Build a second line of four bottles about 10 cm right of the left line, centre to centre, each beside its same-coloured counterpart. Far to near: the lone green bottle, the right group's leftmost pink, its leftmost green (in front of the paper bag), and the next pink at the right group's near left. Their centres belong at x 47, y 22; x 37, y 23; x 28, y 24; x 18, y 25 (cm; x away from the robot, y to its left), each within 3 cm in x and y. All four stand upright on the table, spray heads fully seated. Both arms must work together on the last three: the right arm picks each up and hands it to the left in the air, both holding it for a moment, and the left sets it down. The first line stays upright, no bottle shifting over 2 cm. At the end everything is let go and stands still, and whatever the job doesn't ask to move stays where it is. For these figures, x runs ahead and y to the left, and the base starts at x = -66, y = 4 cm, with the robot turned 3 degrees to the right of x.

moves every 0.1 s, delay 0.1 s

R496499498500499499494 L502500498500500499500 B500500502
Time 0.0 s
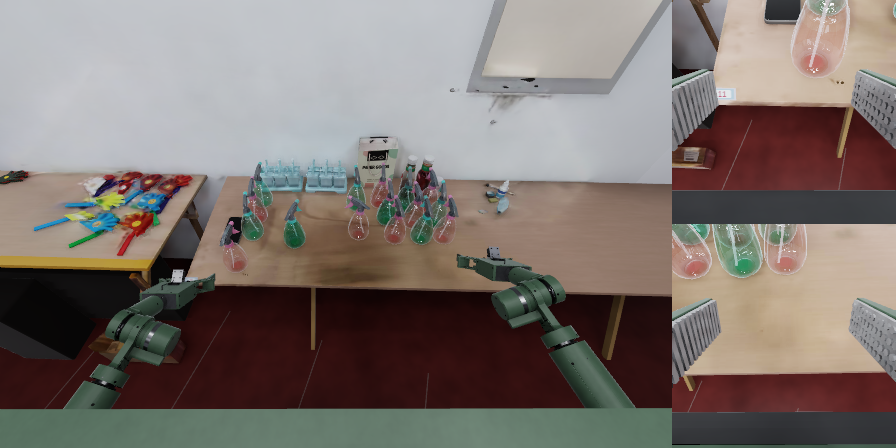C548 R607692386502568573600501496086e611644247 L391700375498566575600502501086e388647234 E500547

R493499496500499498494 L504501496501501498500
R477498487499497499491e511499494 L510503487503503499500
R462496478498494500500e514499490 L516505478503504500500
R454495472497492499500 L522508470504505500500
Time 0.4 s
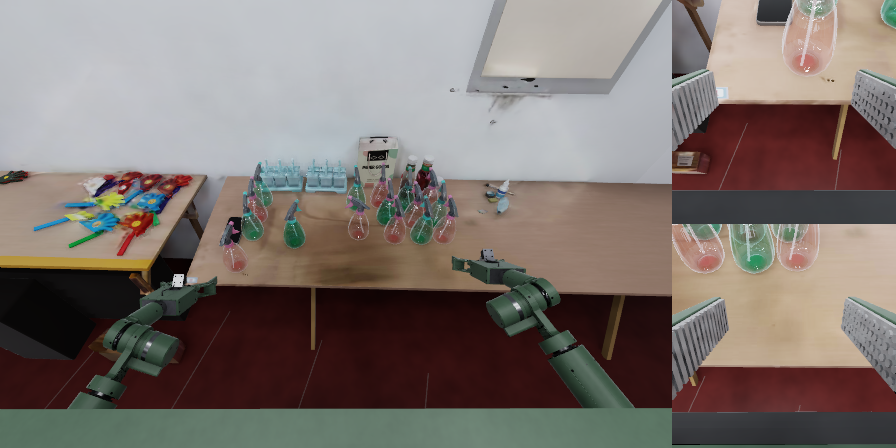C548 R599691382500569573600500499077e612644245 L395701371502564577600500498086e388646228 E500547

R446494469497492500500 L525507467505507499500
R444494468498492500500e502500490 L525509465504507499500
R444494467498492500500e505499494 L524509465505506500500
R446494467497491499500 L525509465505506499500
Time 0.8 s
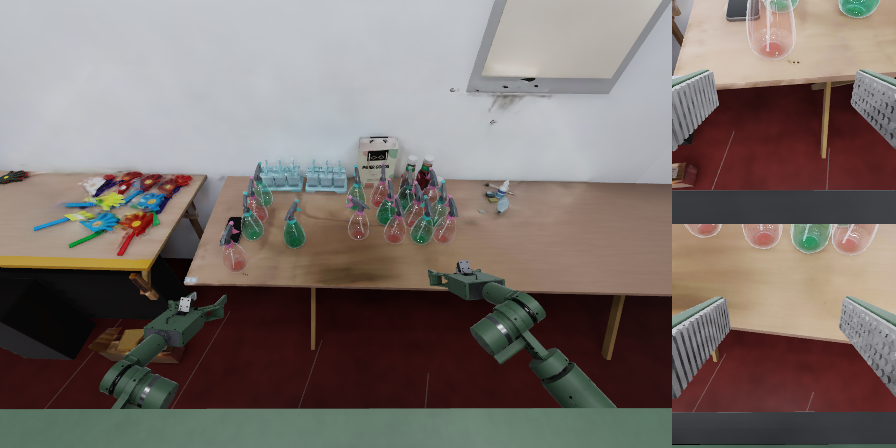C548 R573688367491572569599500513076e611644240 L407703356511556582599500486086e391643210 E500547

R444494468497491500500 L525509465504506499500
R444493468498491500500 L525509466504506499500
R444493468498492500500e489500501 L525509466505507499500
R444494468498492500500e488500505 L524509465505507499500
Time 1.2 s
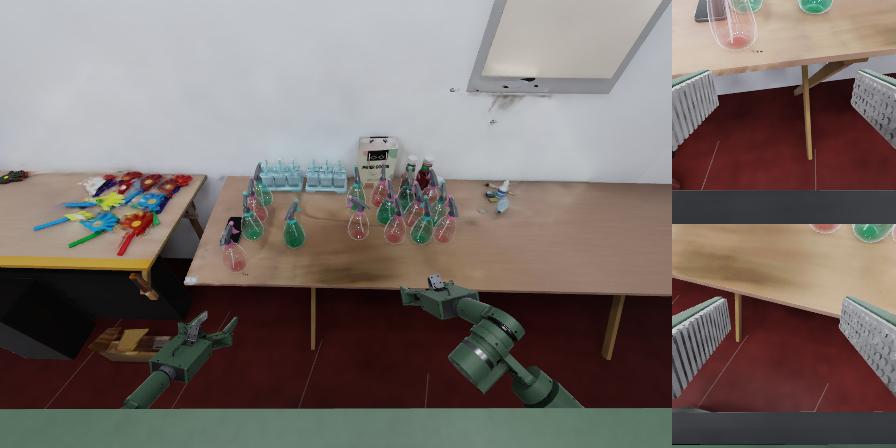C548 R548686352483575564597500526076e604645238 L419706341521549585597500476086e394639196 E500547

R445493468498491499500 L524509465504506499500
R444493468497491499500 L525508466504506498500
R444493468497491499500 L525508466505506498500
R451493472498493499500 L521508470504505499500
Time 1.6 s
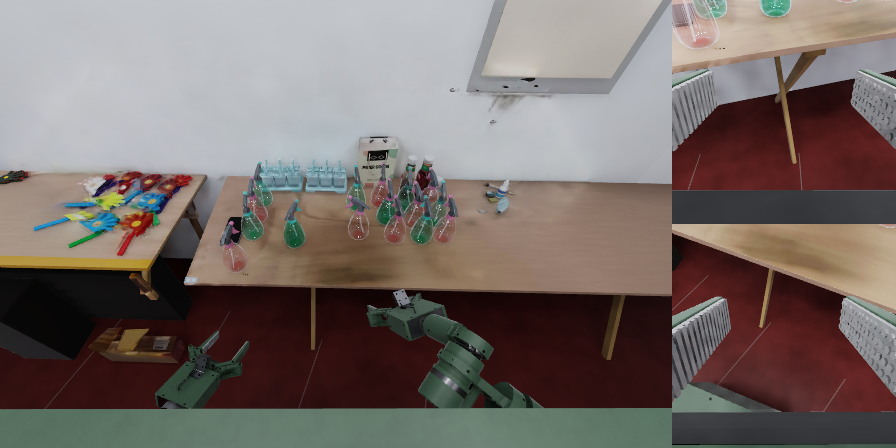C548 R527684340477577559593500537076e597645240 L429709328529542586595500468086e397634188 E500547

R457494476499494500500 L518507475503505499500
R473497484499496500500e493498507 L511504484502503499500
R488499493e500499509 L505502492
R496498498 L502500497
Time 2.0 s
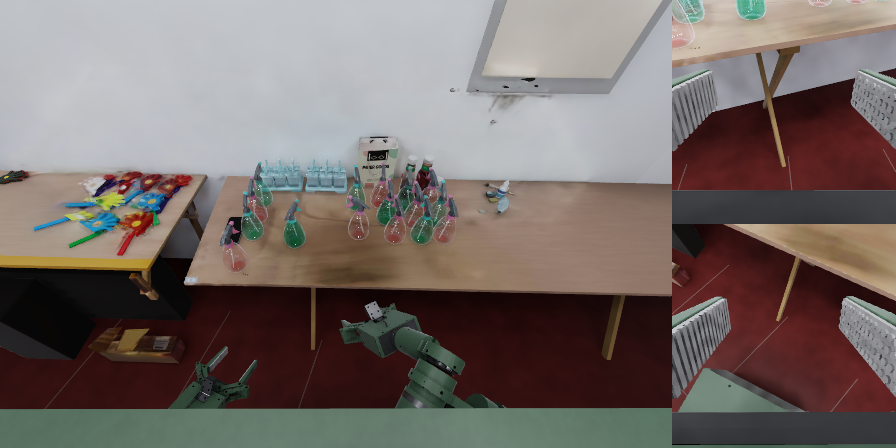C548 R511682331473579555590500544076e590644241 L435711319535538586593500462086e398632184 E500547

R499499499
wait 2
B505498501
B509496502
B514495503
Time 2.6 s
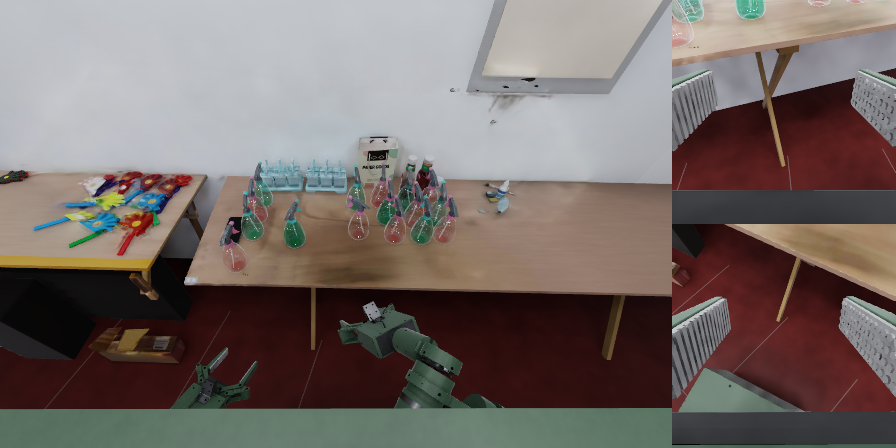C548 R511682331473579555590500544076e590644243 L435711319535538586593500463086e399632185 E500547

B517493503
B517493504
B517492504
B517492504
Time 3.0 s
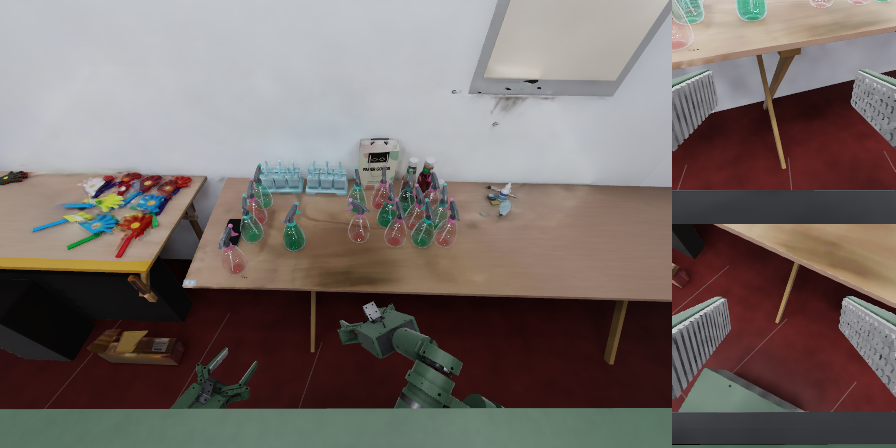C547 R514679335472579555589500545076e594642247 L439709323534538586593500464086e404629188 E500547

B517492504
B517493504
B517493504
B517493504
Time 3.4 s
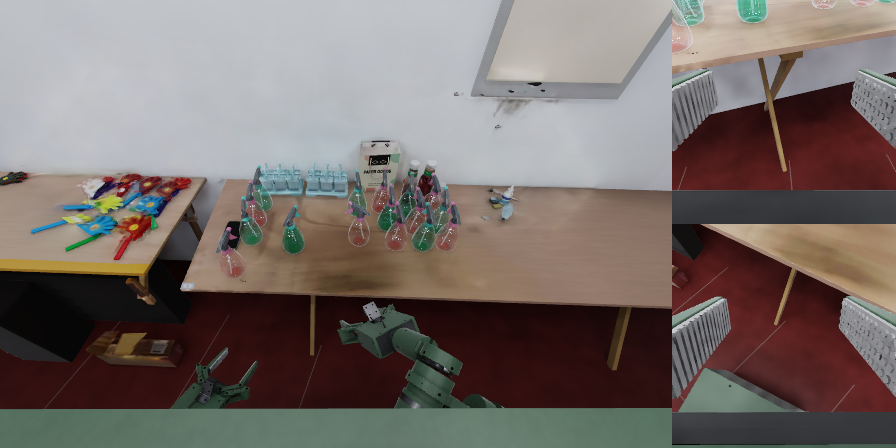C547 R515682334472579555589500545076e594644246 L439711322534538586593500463086e404632186 E500547

B517493504
B517492504
B517492504
B517492504
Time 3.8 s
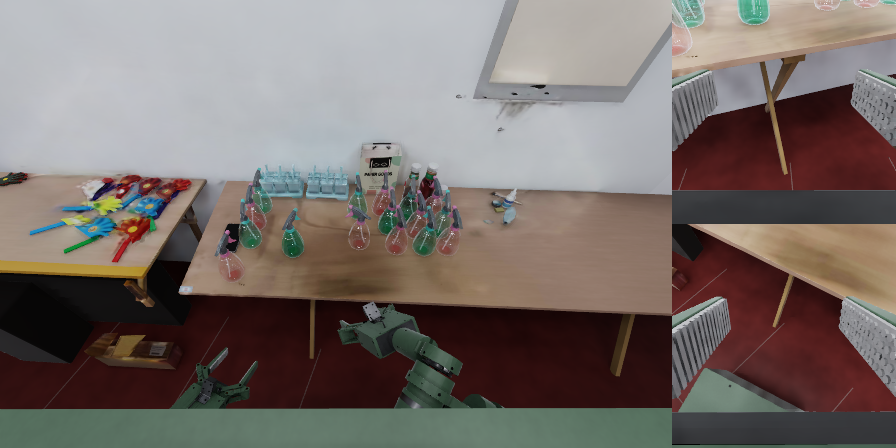C546 R512679337473579555590500545076e591641248 L436709325534538586593500463086e400629190 E500547

B518492504
B518493504
B518493504
B517493504
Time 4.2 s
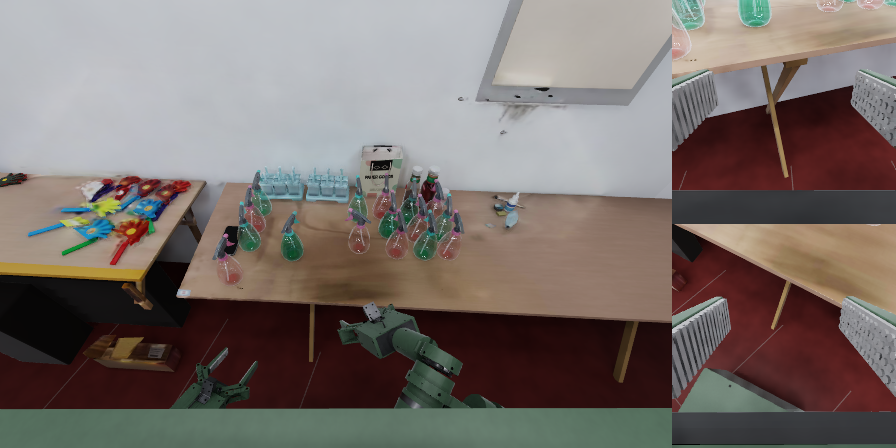C547 R516678335472579555589500545076e596640247 L440707322533538586593500464086e406628186 E500547

B517492504
B517492504
B517492504
B517492504
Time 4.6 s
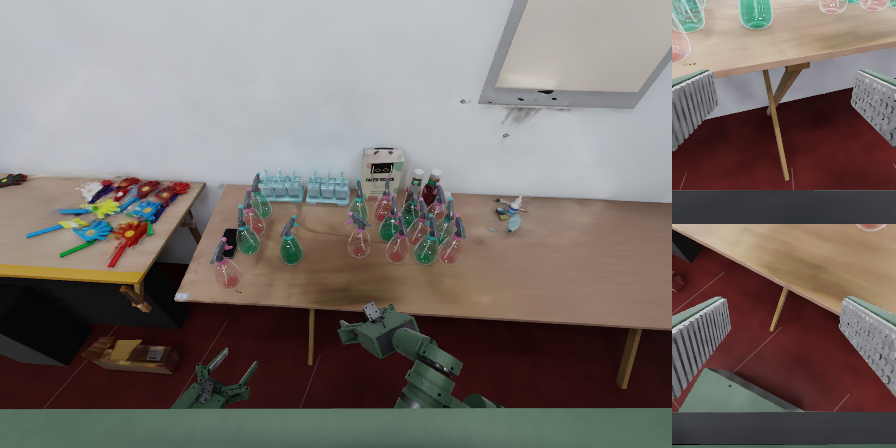C547 R512678334473579555590500545076e591640245 L436707322534538586593500463086e400628187 E500547

B517493504
B517493504
B517493504
B517493504
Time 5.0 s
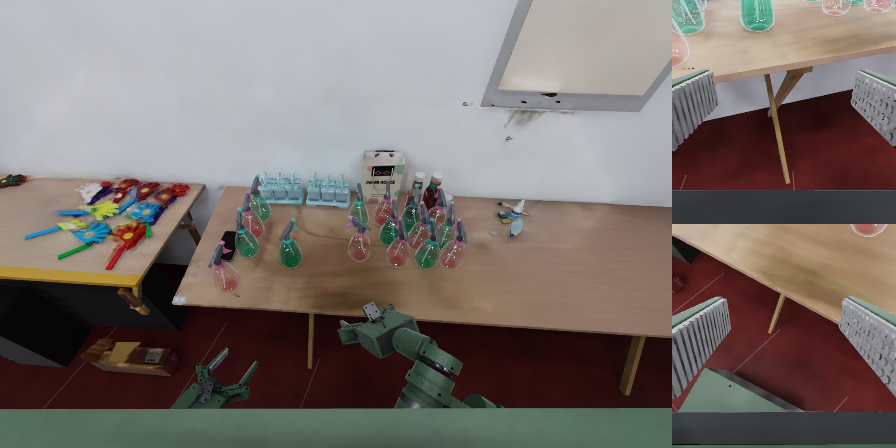C547 R509677339473579555590500544076e588639250 L433706327534538586593500463086e398627192 E500547

B517492505
B517492505
B517492504
B517492504
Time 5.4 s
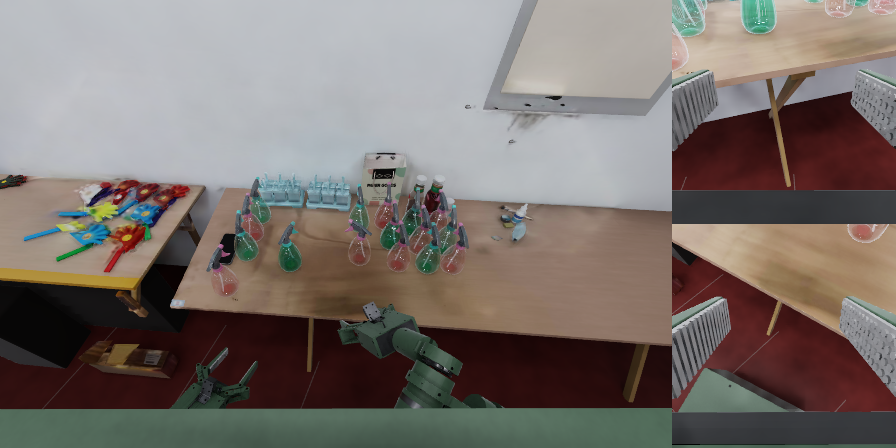C547 R513680334472579555589500545076e592642246 L437709322534538586593500463086e402630186 E500547

B517493504
B518493504
B518493504
B518492504
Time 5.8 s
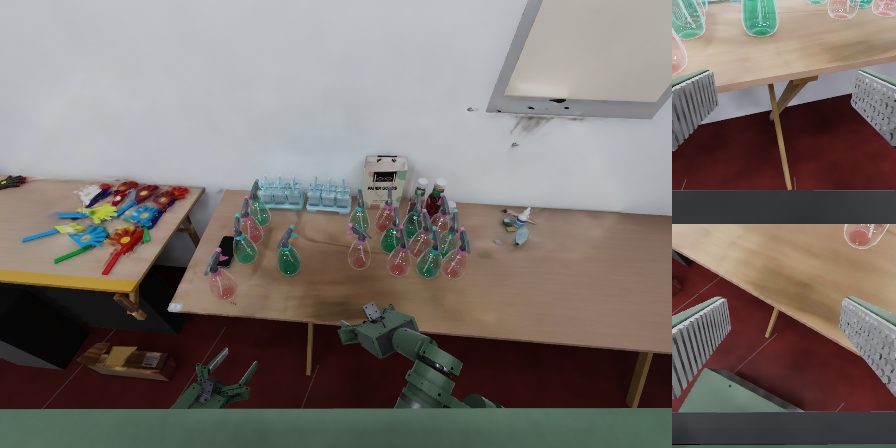C546 R511677336473579555589500545076e590639247 L435706324534538586593500463086e400627189 E500547

B517492504
B517492504
B517492504
B517493504
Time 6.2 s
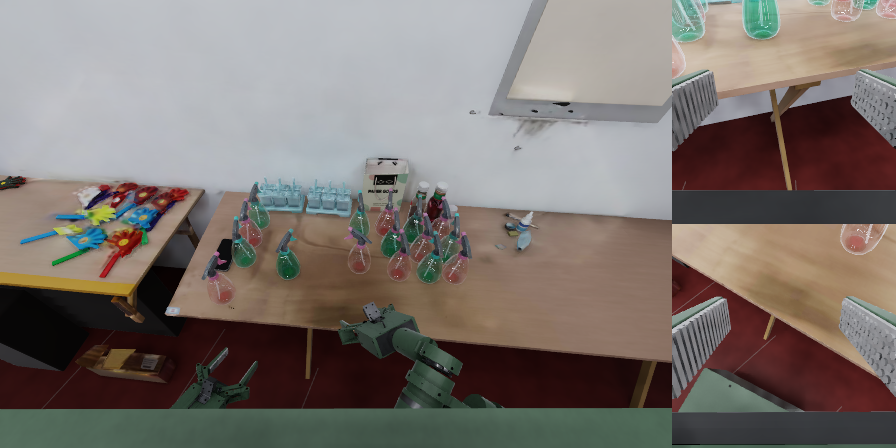C546 R513678336473579555589500545076e592640247 L437707323534538586593500463086e402628188 E500547

B517493504
B517493504
B517492504
B517492504
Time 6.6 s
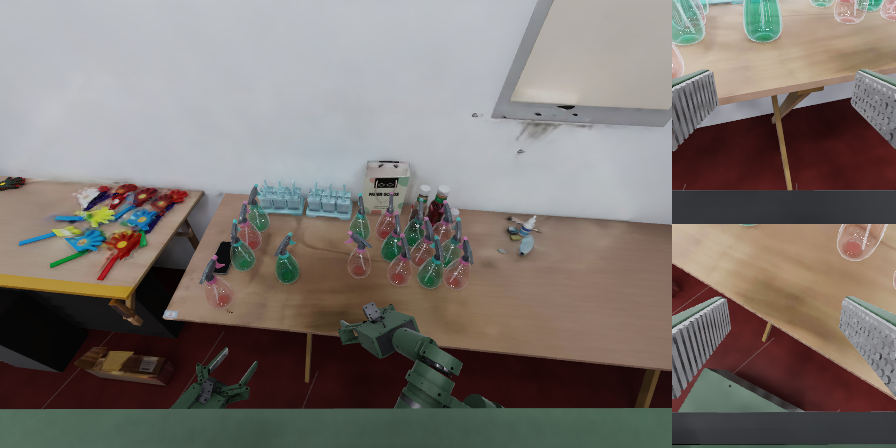C547 R513679334472579555589500545076e593641247 L438708321533538586593500464086e403629186 E500547

B517492504
B517492504
B517493504
B517493504
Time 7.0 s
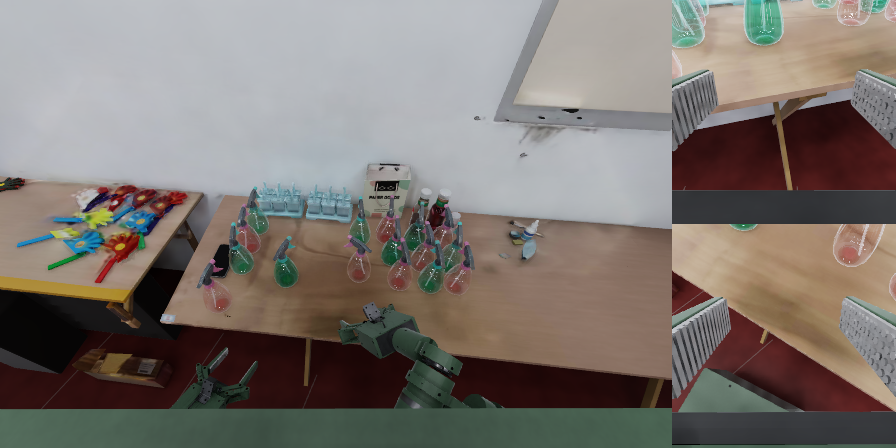C547 R514678335473579555590500544076e592640246 L438707324535538586593500462086e401628189 E500547

B517493504
B517492504
B517492504
B517492504
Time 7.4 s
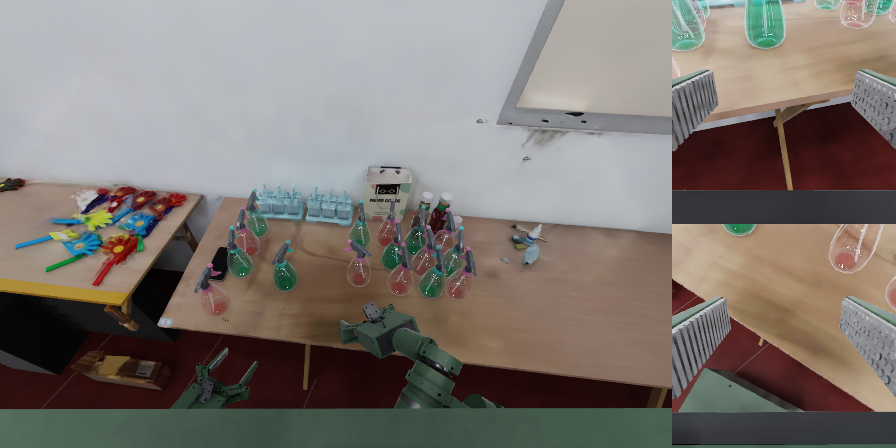C547 R513676335473579555589500545076e592639247 L437706323534538586593500463086e401626188 E500547

B517492504
B517493505
B517493504
B517493504
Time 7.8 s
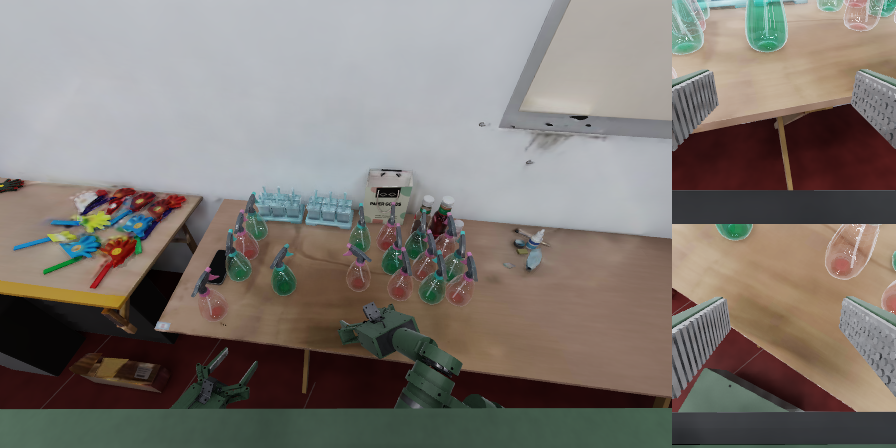C547 R513679336473579555589500545076e592641248 L437708324534538586593500463086e402629189 E500547

B517492504
B518492504
B518492504
B518492504
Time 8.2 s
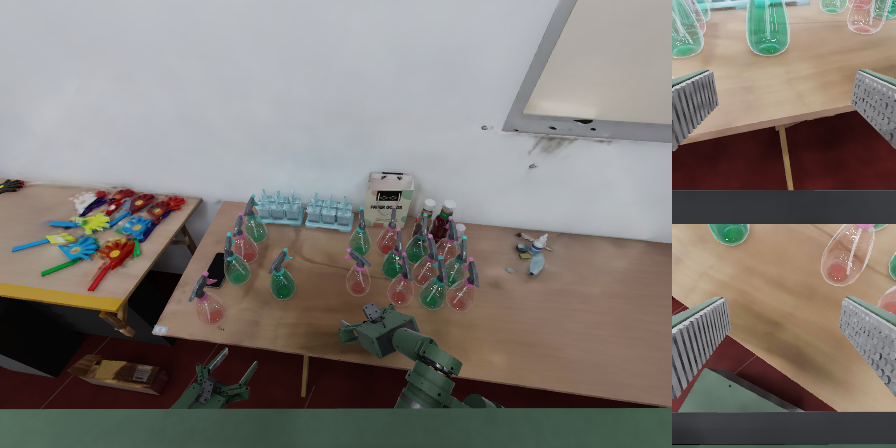C547 R514677336472579555589500545076e593639248 L438706324534538586593500464086e403627188 E500547

B517493504
B517493504
B517493504
B517492505
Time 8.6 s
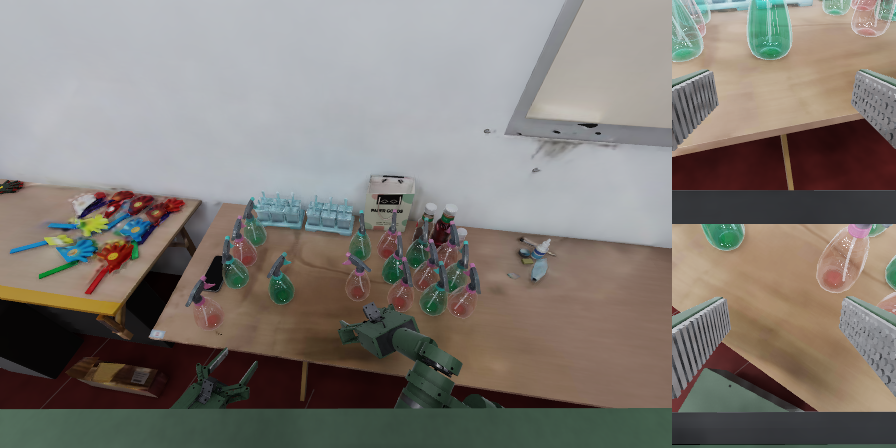C546 R512676336472579555589500545076e592638248 L437705323534538586593500463086e402626188 E500547

B517492505
B517492504
B517492504
B517492504
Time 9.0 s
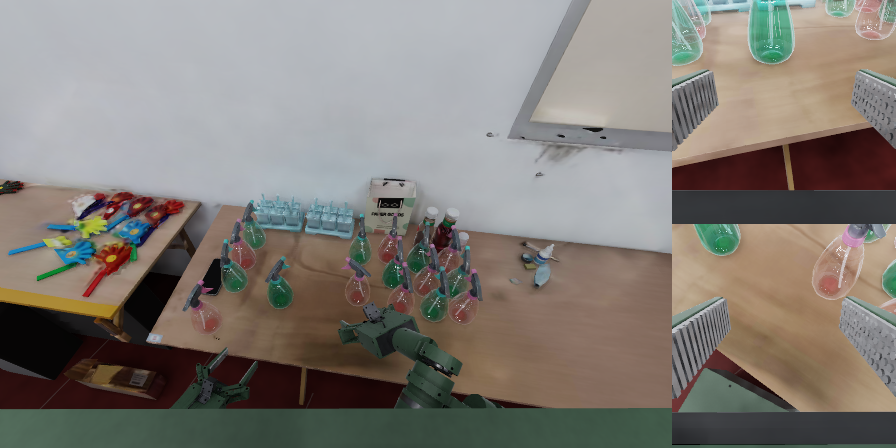C547 R516677336472579555589500545076e595639248 L440706324534538586593500464086e405627188 E500547

B517493504
B517493504
B517493504
B517492504
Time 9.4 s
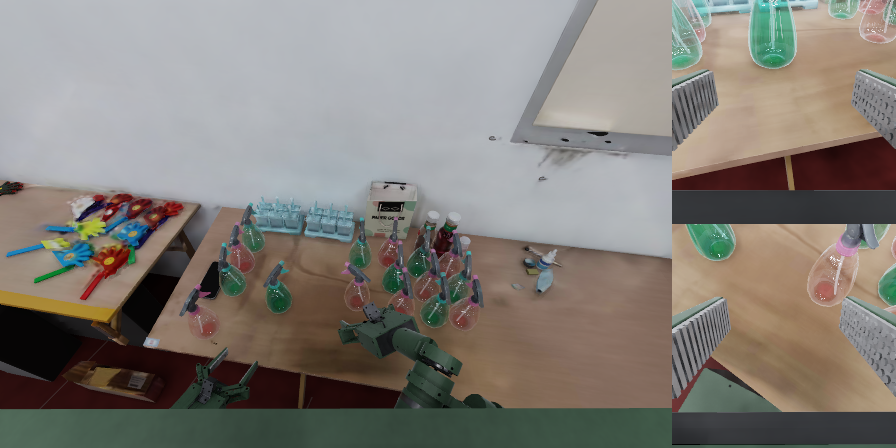C547 R512679334473579556590500544076e590641245 L436708323535538586592500462086e399629188 E500547

B517492504
B517492504
B517492504
B517493504
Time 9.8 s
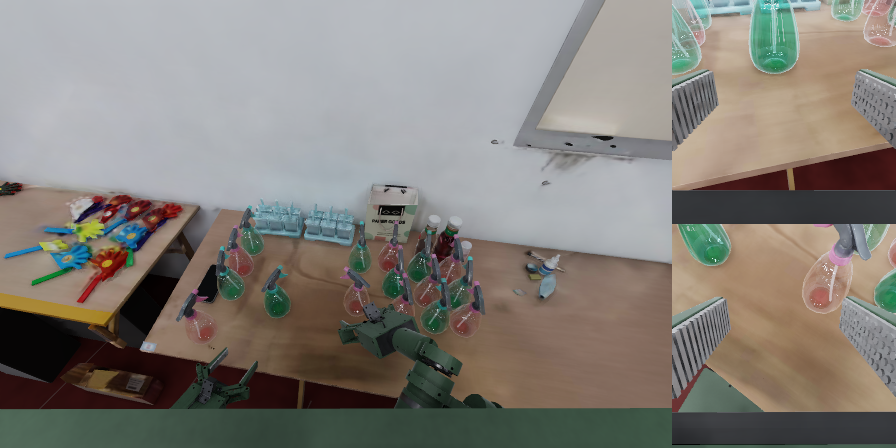C547 R511677333473579555589500545076e590639245 L435706320534538586593500463086e400627185 E500547

B517493504
B517493504
B517492504
B517492505
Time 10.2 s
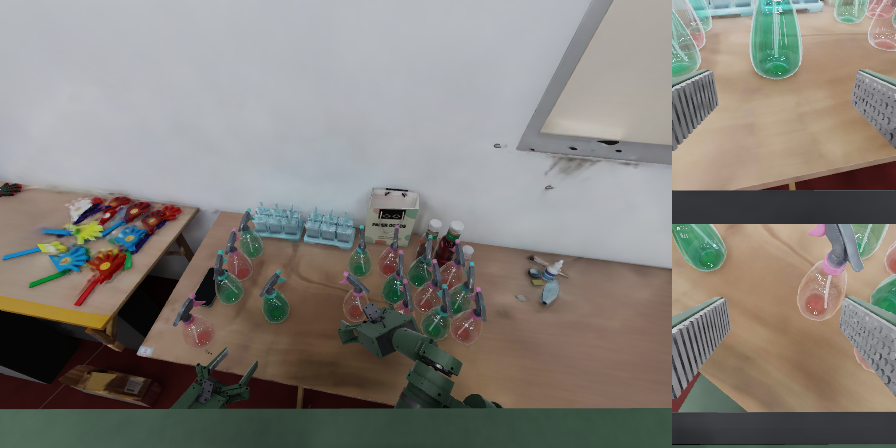C547 R513678334472579555589500545076e593640246 L438707322534538586593500464086e403628186 E500547

B517492504
B517492504
B517492504
B517492504
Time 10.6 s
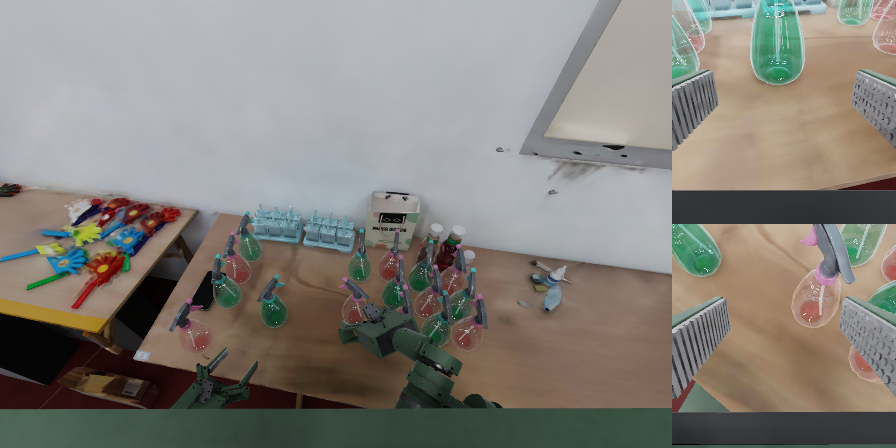C546 R513679339473579555590500544076e591641250 L437708327535538586593500463086e401629192 E500547

B517493504
B517493504
B517493504
B517492504
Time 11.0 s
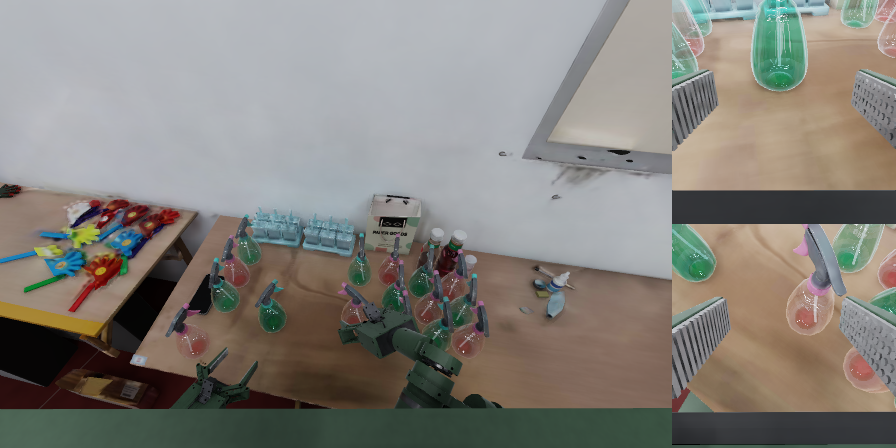C547 R512679335472579555589500545076e591641247 L436709322534538586593500464086e401629187 E500547

B517492504
B518492504
B518492505
B518493505
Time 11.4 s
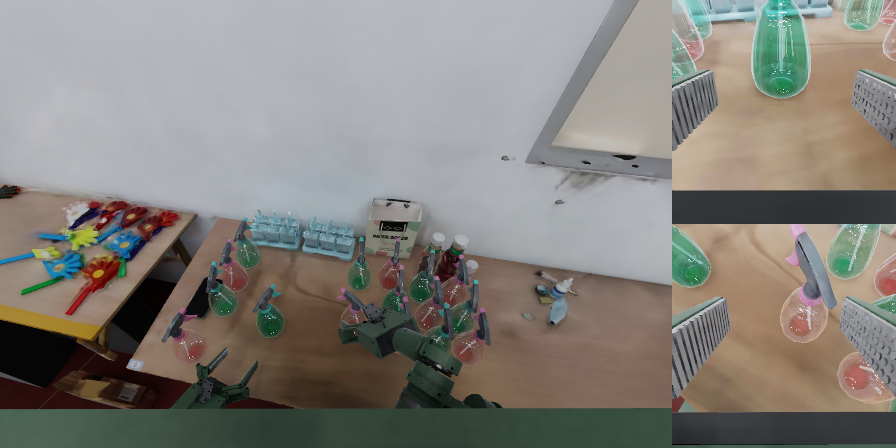C546 R511679336472579555589500545076e591641248 L435708324534538586593500464086e400629188 E500547

B517493504
B517493504
B517492504
B517492504
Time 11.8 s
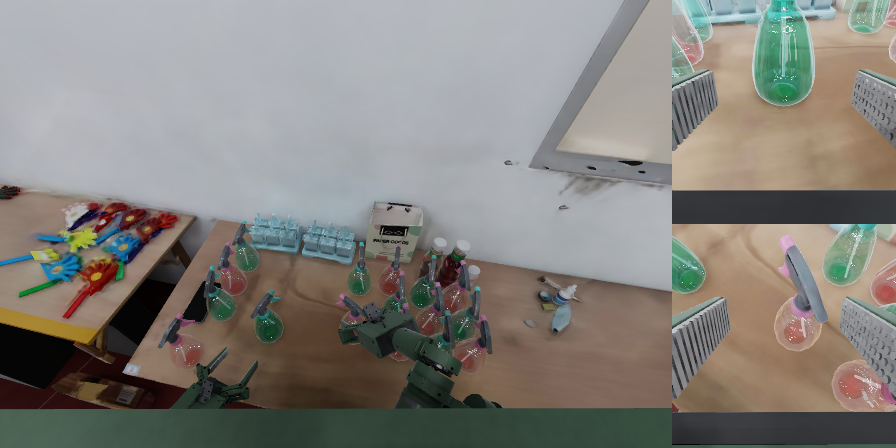C546 R515680338472579555589500546076e596642251 L440709325533538586593500464086e406630189 E500547

B517492504
B517492504
B512494503
B508496502
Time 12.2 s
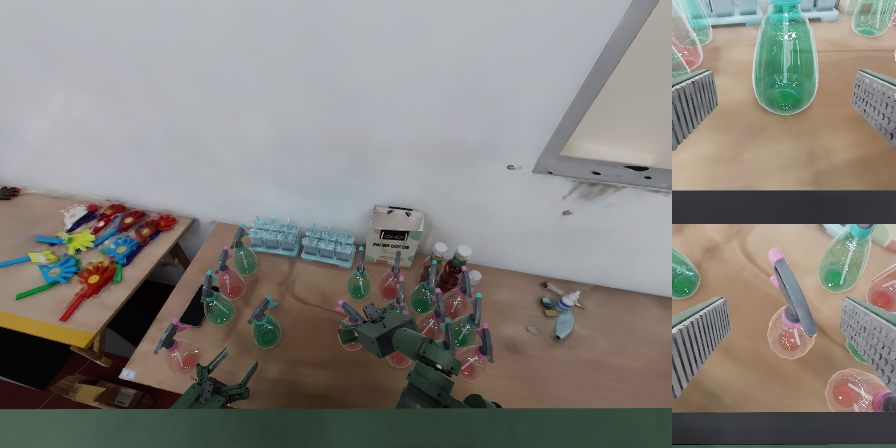C547 R513678335473579555590500544076e591641246 L437708324535538586593500462086e400628189 E500547

hold
hold
hold
hold
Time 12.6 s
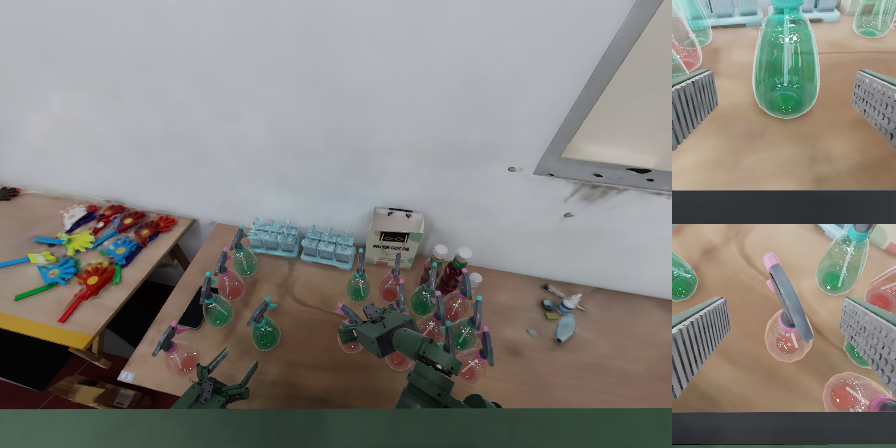C547 R514678333472579555589500545076e594640245 L439707321534538586593500463086e404628186 E500547

hold
L502499505
L504498509
L511501526
L518506541501501500500
L519510545
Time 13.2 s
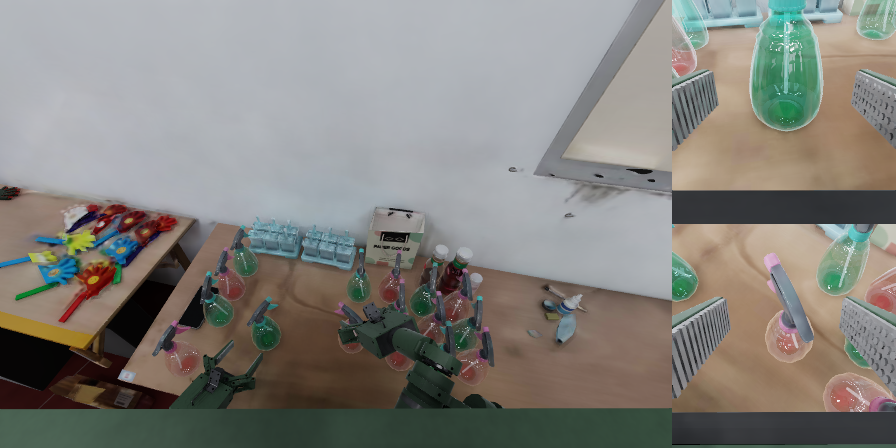C547 R514678333472579555589500545076e594640245 L443709331534538586593500463086e406632194 E500547

L517515545
L512511534
L508506522
L504503511500500500494
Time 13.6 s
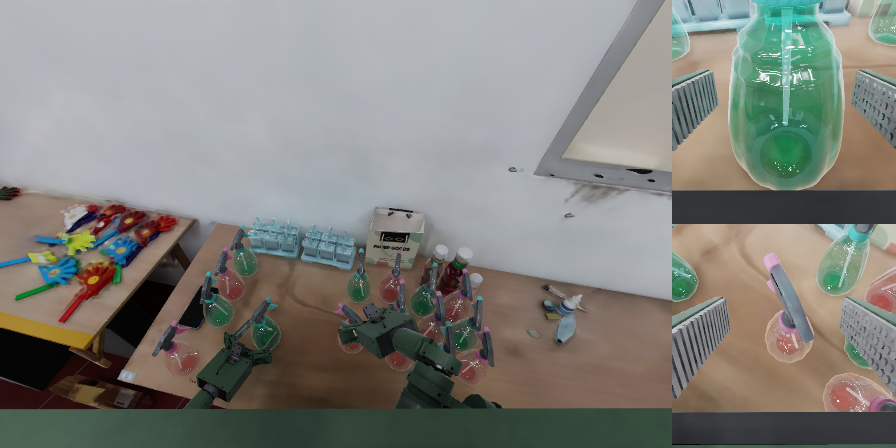C547 R514678333472579555589500545076e594640245 L449714346535537586593500462086e410638207 E500547

L502500505500500500494
L501500502500500500487
L500500501500500500487
L500500500500500500487
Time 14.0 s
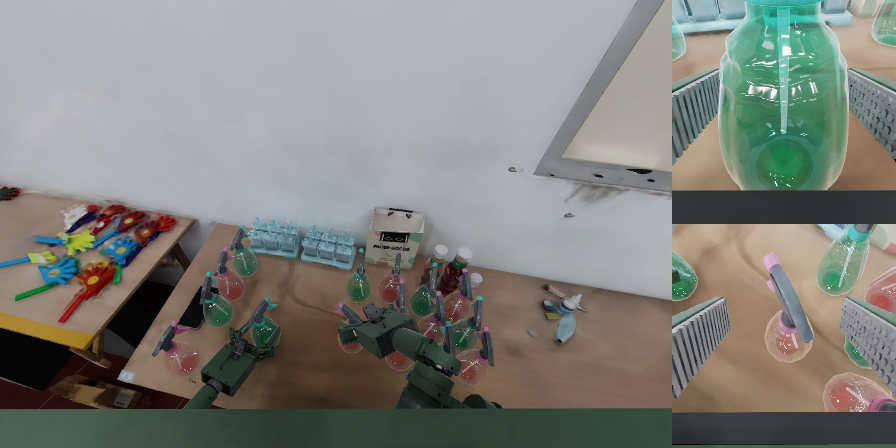C547 R514678333472579555589500545076e594640245 L449714347535537586593500462074e411639209 E500547

L500500500500500500487
L500497500500500500487
L500494500500500500494
L500487500500500500494
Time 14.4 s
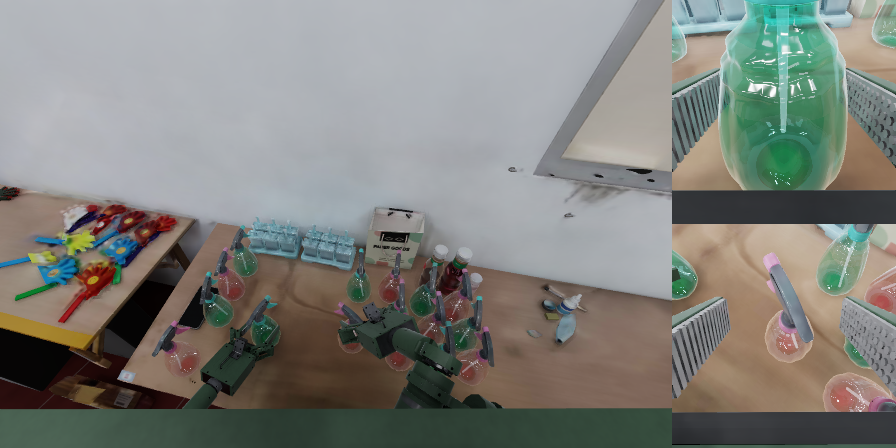C547 R514678333472579555589500545076e594640245 L449713347535537586593500463074e410639208 E500547

L500481500500500500494
L500486499500500499504
L500492499
L500497500
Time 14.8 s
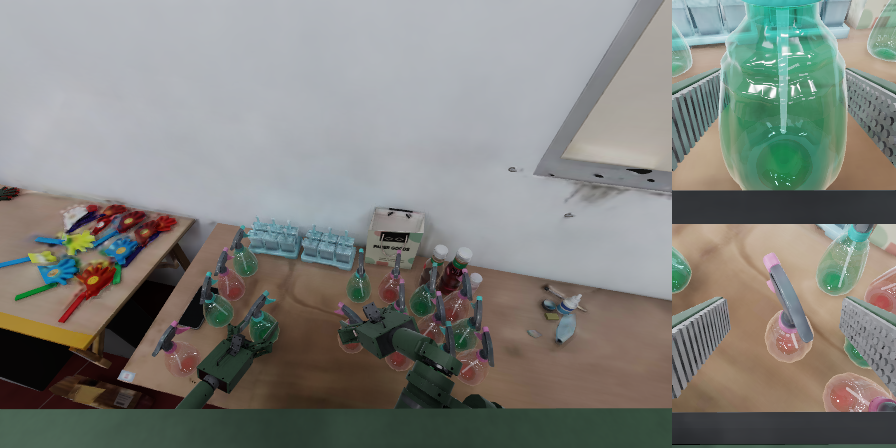C547 R514678333472579555589500545076e594640245 L449707347535537586593500463073e409638206 E500547

hold
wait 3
R501503502 L500499504500499501500
R501506503500499500500 L500499509
R501519507 L498499528501498500500
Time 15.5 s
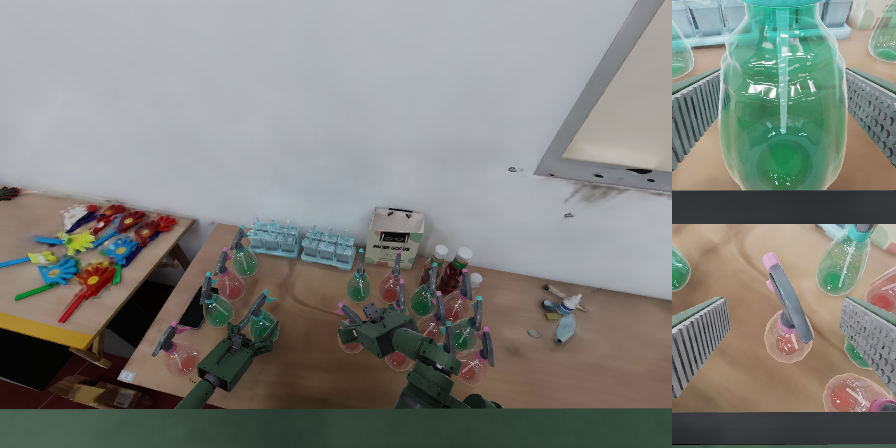C547 R514679334472579555589500546076e595640245 L449707349534538586593500463073e411639210 E500547

R500531511 L496500545501496500500
R498540511 L496499559500495500500
R496546511 L496499568500494500500
R497543510 L496500570501494500500
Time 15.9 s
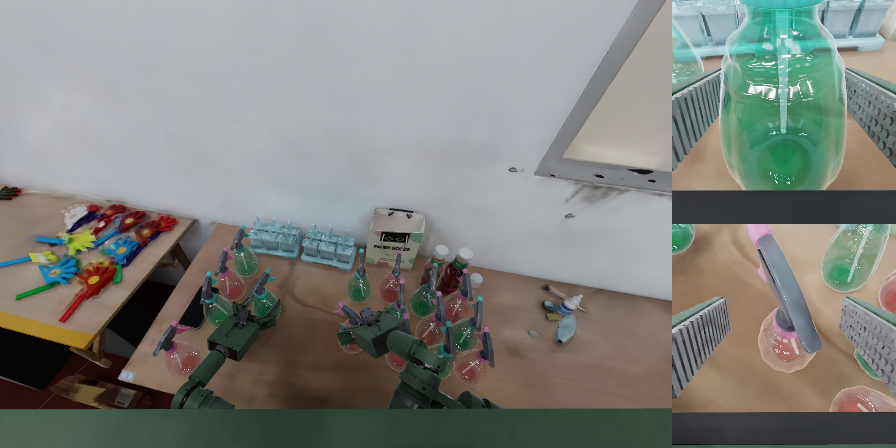C547 R513696339471579555589500546076e596640246 L447708373527538588596501470073e418640229 E500547

R497538509 L496504570501494500500
R498527506 L496506569500494500500
R499516503 L498505567500495499500
R499509502500500500494 L499501551501496499500
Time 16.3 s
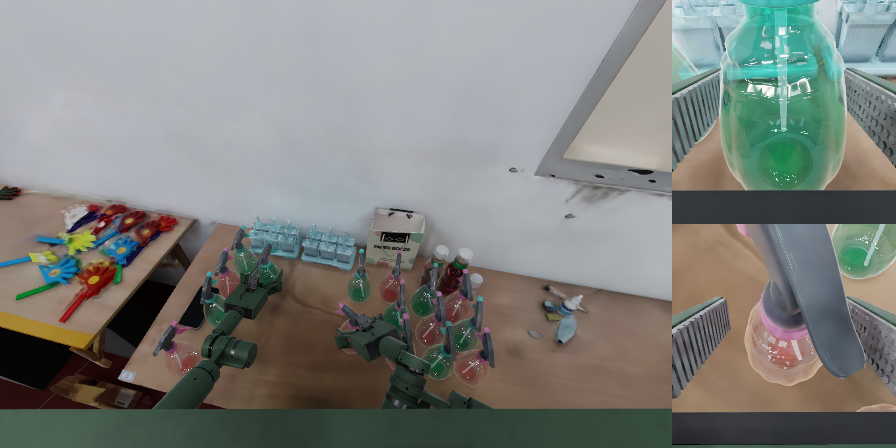C547 R512708342472579555589500546076e596640247 L445713401519539590598501479074e425632260 E500547

R500504501500500500494 L498498537501497500500
R500501501500500500487 L498501519
R500500500500500500487 L498498509
R500500500500500500487 L500503501
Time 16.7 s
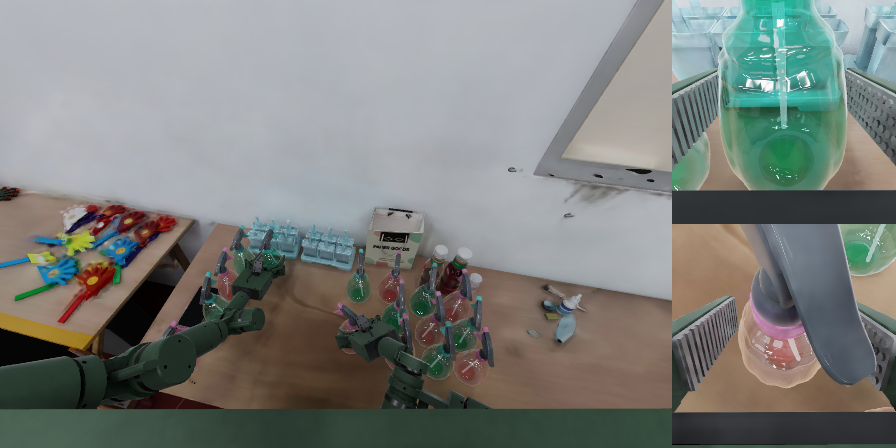C547 R512709342472579555589500546063e596640248 L444713411517538591598500482075e421622283 E500547

R500500500500500500487 L500502501
R500496500500500500494 L500502500
R500492500500500500494
R500484500500500500494
